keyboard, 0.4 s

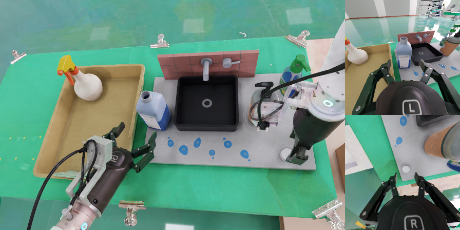R 188 613 196, 0 100 0, 35 0 94, 59. L -197 568 262, 33 34 88, 94 0 -35, 93. Camera 700, -17 88 45, 98 19 0

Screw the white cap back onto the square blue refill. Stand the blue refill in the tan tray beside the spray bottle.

R> f1 s1 x1 L> d15 f21 w45 q2
